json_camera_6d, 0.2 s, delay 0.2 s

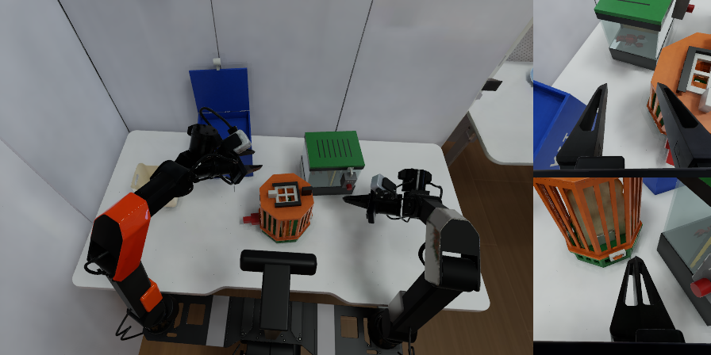R 229 62 904, -90 -8 43, 34 -76 55, 0. L -31 -48 852, 75 -12 65, 45 82 -37, 44. Camera 933, 0 -55 -84
{"right": {"position": [0.229, 0.062, 0.904], "rotation": [-0.286, -0.640, -0.713, 0.335, -0.764, 0.551], "gripper": 0.000}, "left": {"position": [-0.031, -0.048, 0.852], "rotation": [0.486, -0.564, -0.668, 0.445, 0.817, -0.366], "gripper": 0.044}}

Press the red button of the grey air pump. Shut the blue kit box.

{"right": {"position": [0.256, 0.071, 0.912], "rotation": [-0.248, -0.689, -0.681, 0.610, -0.657, 0.443], "gripper": 0.000}, "left": {"position": [-0.059, -0.105, 0.864], "rotation": [0.355, -0.582, -0.732, 0.674, 0.702, -0.231], "gripper": 0.046}}
